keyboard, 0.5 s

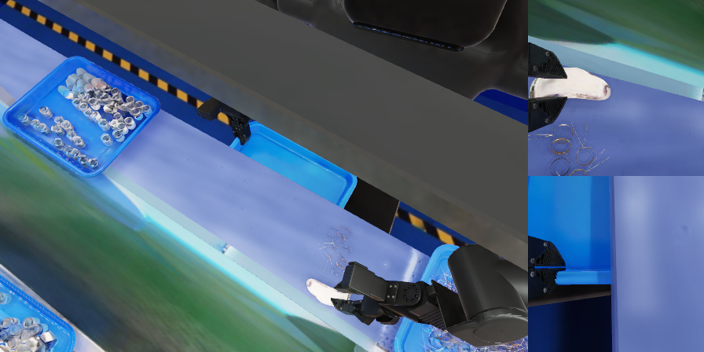R -69 939 555, 13 93 -33, -81 29 50, 3. L 171 827 81, -44 89 15, 36 2 93, 23. Camera 867, 0 91 42, 100 0 0

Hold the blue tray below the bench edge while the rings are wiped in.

R> d62 r4 s38 x3 L> d5 w8 e7 x14
